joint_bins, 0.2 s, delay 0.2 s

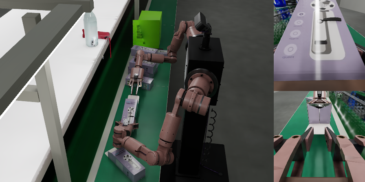R joints -82 73 93 -93 88 82 -75, 359 -110 126, 1 90 -44, 100 -1 0, 25. L joints -99 -69 121 -88 -104 49 87, 362 110 68, -1 -95 -31, -100 1 0, 78. Camera 114 1551 1291, 11 -82 -56, -99 -14 0

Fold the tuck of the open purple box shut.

129 129 127 127 127 128 130 76 128 128 128 128 128 128 128 233
